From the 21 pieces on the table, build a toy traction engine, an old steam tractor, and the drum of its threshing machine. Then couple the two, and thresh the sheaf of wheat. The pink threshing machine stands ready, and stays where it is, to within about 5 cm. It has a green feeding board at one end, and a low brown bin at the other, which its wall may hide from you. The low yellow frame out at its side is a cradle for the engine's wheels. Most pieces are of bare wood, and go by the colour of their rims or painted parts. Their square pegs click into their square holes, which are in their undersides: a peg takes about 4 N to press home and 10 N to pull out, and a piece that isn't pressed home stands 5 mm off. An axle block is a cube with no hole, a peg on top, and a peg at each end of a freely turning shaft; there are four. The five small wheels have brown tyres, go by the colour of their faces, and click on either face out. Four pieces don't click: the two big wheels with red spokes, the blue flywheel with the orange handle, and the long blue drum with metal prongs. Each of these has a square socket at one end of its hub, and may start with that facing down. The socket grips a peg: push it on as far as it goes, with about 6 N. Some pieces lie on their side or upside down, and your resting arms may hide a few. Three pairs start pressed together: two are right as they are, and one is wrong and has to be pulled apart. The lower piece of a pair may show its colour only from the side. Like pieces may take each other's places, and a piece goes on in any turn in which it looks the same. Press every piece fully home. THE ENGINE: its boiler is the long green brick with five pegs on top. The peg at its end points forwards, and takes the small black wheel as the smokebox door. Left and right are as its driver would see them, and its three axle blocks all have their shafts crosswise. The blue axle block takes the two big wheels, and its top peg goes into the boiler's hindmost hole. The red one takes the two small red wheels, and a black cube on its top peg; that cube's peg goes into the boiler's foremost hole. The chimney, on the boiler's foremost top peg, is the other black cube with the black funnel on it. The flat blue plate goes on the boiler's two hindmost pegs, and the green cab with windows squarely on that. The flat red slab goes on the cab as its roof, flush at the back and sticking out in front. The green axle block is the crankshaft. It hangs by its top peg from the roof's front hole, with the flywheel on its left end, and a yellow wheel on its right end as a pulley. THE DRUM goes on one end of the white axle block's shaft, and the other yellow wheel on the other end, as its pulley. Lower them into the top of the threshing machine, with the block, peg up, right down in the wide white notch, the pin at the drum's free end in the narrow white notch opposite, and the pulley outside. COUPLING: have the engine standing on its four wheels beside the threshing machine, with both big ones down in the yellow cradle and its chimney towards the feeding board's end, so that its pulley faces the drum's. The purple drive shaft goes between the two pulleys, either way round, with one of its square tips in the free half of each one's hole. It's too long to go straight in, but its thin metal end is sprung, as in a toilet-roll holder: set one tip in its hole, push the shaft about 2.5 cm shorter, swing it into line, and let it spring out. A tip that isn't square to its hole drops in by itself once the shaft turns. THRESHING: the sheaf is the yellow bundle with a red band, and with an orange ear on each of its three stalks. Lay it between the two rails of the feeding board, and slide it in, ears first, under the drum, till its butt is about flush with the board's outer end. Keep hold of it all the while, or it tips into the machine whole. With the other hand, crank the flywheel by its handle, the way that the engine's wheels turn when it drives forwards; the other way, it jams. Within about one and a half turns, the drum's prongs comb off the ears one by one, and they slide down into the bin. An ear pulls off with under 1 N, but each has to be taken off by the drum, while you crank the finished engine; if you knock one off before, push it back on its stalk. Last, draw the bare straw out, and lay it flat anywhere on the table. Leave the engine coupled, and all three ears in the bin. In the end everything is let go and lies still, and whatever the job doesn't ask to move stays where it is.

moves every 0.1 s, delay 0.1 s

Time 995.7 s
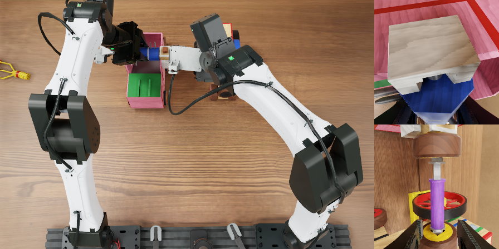C571 R506684361478579557504443582033 L471695369549586516503479598034

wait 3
L500500500500500500515
L500500500500500500515
L500500500500500500513
L501497501
L501495501
